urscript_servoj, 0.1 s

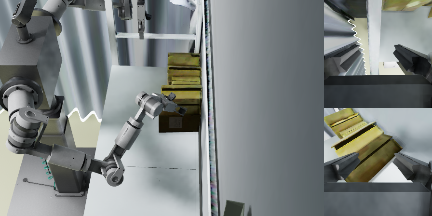R joints 151 -79 -107 -82 41 86 -1, 589 -29 184, 46 53 -71, 75 -67 -2, 74. L joints 31 54 -75 -109 -81 138 -70, 398 465 223, -1 -3 -100, -1 -100 3, 74. Camera 521 -1312 1615, 0 66 -75, 100 1 0
servoj([2.6272, -1.3766, -1.8707, -1.4234, 0.7174, 1.4993, -0.0115]) # right
rq_move(0) # right
servoj([0.5436, 0.9441, -1.3052, -1.9040, -1.4100, 2.4108, -1.2158]) # left
rq_move(0) # left

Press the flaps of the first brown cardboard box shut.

servoj([2.6278, -1.4074, -1.8961, -1.3665, 0.7159, 1.3991, -0.0649]) # right
